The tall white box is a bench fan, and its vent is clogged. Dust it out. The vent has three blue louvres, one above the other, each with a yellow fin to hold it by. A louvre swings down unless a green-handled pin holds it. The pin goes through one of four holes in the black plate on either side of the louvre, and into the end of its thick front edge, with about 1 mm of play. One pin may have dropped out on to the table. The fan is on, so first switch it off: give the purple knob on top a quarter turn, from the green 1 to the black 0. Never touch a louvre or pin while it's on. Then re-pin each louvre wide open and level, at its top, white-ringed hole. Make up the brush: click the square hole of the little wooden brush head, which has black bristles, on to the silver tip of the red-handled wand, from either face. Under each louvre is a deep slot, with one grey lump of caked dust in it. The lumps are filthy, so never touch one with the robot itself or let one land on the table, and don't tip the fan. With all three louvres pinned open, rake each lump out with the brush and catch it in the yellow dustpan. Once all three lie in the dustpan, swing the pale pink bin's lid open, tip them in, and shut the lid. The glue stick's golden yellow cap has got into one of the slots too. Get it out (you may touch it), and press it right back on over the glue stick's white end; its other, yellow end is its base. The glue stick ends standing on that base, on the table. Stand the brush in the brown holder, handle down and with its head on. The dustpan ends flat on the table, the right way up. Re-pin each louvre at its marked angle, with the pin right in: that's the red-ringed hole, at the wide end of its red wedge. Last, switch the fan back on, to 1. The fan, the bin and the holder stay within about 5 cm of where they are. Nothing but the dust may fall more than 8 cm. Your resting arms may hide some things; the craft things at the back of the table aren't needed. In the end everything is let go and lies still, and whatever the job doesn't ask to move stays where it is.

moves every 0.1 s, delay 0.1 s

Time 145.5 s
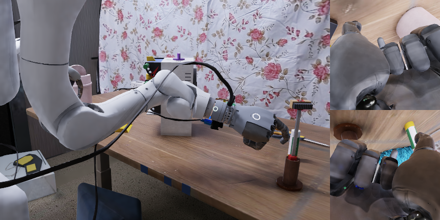C516 R578578442550578538439501579045e453546389 L411575530489598514513488598041e325531440

R532501513502510498500e530487534 L555519473495495505500
R522502508502507499500e526491518 L541513481496497503500
R513499501500504499500 L521506491
R506498501 L510502497e512504493
R502499499 L503500501e505501493
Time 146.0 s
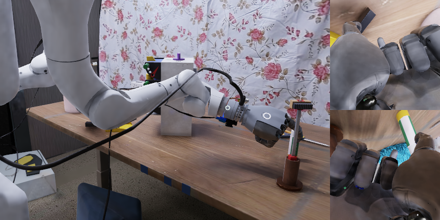C516 R589579447557575533450500586045e463541403 L429582521480598507506495600041e348544443

hold
hold
hold
hold
hold
hold
